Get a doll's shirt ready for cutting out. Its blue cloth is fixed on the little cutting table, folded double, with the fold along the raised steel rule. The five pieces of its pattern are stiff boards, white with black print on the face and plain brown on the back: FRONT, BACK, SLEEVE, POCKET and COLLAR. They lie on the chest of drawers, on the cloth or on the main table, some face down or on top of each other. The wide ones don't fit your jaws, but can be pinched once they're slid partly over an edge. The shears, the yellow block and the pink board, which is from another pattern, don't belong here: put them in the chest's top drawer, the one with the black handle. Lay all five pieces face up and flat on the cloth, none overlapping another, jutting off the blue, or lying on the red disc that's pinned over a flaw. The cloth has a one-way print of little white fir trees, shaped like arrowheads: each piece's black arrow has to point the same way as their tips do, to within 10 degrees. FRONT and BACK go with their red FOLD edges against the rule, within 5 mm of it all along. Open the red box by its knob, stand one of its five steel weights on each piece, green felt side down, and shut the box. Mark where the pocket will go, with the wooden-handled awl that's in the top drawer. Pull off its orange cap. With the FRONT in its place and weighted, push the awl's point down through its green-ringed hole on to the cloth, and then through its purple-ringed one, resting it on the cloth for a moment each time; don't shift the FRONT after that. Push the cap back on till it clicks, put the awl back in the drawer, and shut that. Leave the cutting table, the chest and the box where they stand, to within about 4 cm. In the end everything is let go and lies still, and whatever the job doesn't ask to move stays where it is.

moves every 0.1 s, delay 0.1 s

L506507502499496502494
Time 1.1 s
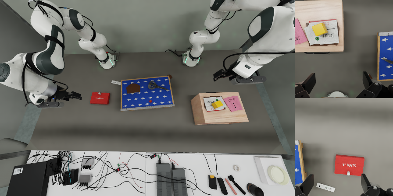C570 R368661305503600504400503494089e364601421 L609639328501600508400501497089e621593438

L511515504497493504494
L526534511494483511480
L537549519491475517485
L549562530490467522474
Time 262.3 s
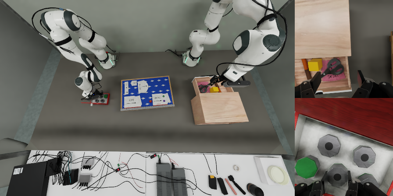C570 R356760348500600501404500471039e357602419 L618666333499600500400499500072e625591454

R500493499
R500486499
R500472499
R500459500
R516446496500499500490
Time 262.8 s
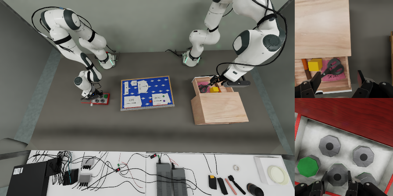C570 R356757348500600501404500471039e358601422 L618666333499600500400499500072e625591454

R532437493500497500490
R554436487500495500490
R570439482500493500490
R583447477500493500490
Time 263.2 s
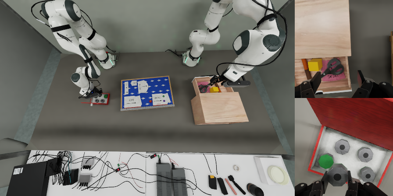C570 R364740346499600501405500468039e360596434 L618666333499600500400499500072e625591454

R589456475500493499490
R591464473501493499490
R591469471501493499490
R592475469502493499490
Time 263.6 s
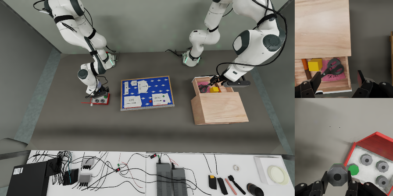C570 R389726341499600499408498461039e365595439 L618666333499600500400499500072e625591454

R594480466502493498490
R596487465503493498490
R598492463503493498490
R600496463503492499490
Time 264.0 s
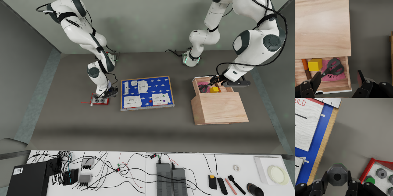C570 R415716335499600497411498455039e369597434 L618666333499600500400499500072e625591454

R602498463503492499490
R597504465504492499490e539539440
R591509467504492499490e542543443
R565521473503494499490
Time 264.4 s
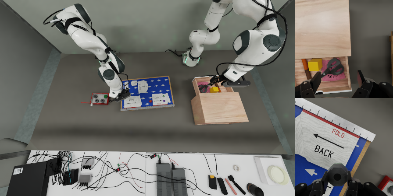C570 R441713328499600498415498448039e376603421 L618666333499600500400499500072e625591454

R541530479503496500490
R521532485
R510528489
R508521491
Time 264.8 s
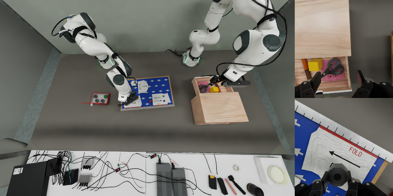C570 R453719324499600500417499445039e382610413 L618666333499600500400499500072e625591454

R510517493
R511513493
R512512493
R512511493
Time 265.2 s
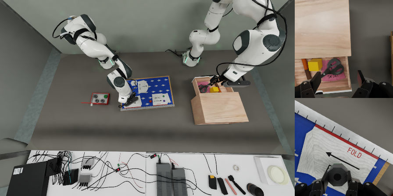C570 R452721324499600501416499445039e382611411 L618666333499600500400499500072e625591454

R512510493
R512510493
R512510493
R511510494
R508507496
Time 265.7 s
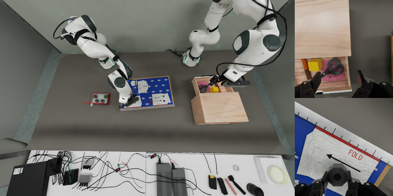C570 R453722323499600500417499445039e383612410 L618666333499600500400499500072e625591454

R505504497
hold
R499497500
R498496502
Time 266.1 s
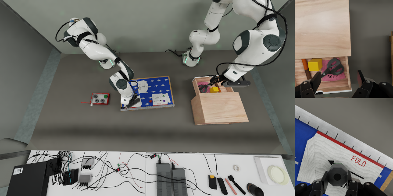C570 R455725321499600500417500444039e385614409 L618666333499600500400499500072e625591454

R498497503
R498498504
R498498504
R498498504
R498498504
R498498504
R498498504
R497498504
R498499504
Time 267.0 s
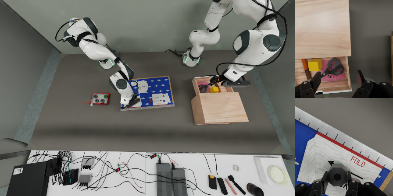C570 R455724321499600500417500444039e385614409 L618666333499600500400499500072e625591454

R498500503
R499500502
hold
hold
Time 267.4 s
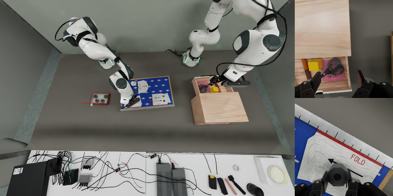C570 R455724322499600500417499444039e385614409 L618666333499600500400499500072e625591454

hold
hold
hold
R500503500
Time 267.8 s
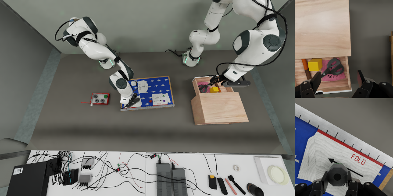C570 R455724322499600501417500444039e385614409 L618666333499600500400499500072e625591454

R500506500
R500509500
R501510499
R502510498
R503510496
R504508495
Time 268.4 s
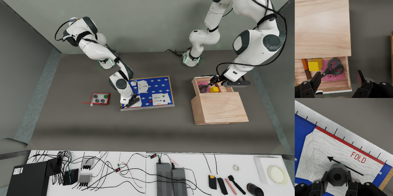C570 R454725323499600502417500444039e385614409 L618666333499600500400499500072e625591454

R504507494
R505507494498500498514
R505507494498500498514
R505506494498500499514
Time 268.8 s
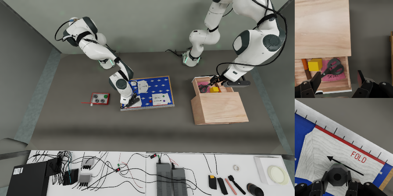C570 R454726323499600502417500444042e384614409 L618666333499600500400499500072e625591454

R504506495499500499507
R502498497
R502489498
R485472501499504500500
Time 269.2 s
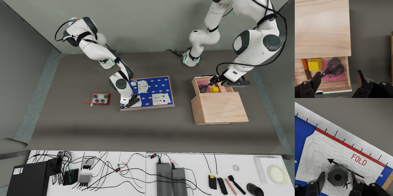C570 R455726322500600500417500444053e384613409 L618666333499600500400499500072e625591454

R468455505497508500500
R440459512496514500500
R416470522495518501500
R401488530495520501500
